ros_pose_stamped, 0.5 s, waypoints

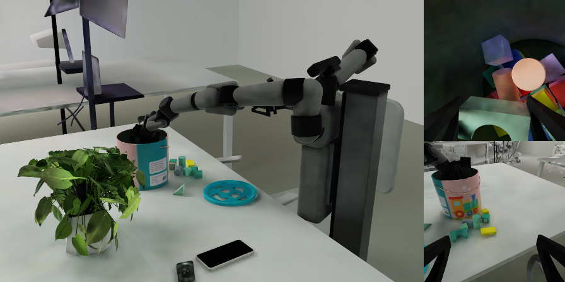R 402 -224 254, 78 61 -15, 62 -79 -1, 88. L 670 187 132, 54 -5 -84, -68 -62 -40, 62. Camera -660 1527 845, 55 -76 -34, -81 -59 0
right_pose: {position: {x: 0.4020, y: -0.2241, z: 0.2542}, orientation: {x: -0.716, y: -0.246, z: -0.616, w: 0.216}}
right_gripper: {position: 0.0884}
left_pose: {position: {x: 0.6699, y: 0.1869, z: 0.1317}, orientation: {x: -0.860, y: 0.425, z: -0.263, w: 0.101}}
left_gripper: {position: 0.0622}

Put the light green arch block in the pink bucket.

right_pose: {position: {x: 0.4019, y: -0.2240, z: 0.2540}, orientation: {x: -0.717, y: -0.246, z: -0.615, w: 0.217}}
right_gripper: {position: 0.0892}
left_pose: {position: {x: 0.6782, y: 0.2030, z: 0.1200}, orientation: {x: -0.861, y: 0.417, z: -0.271, w: 0.112}}
left_gripper: {position: 0.0732}
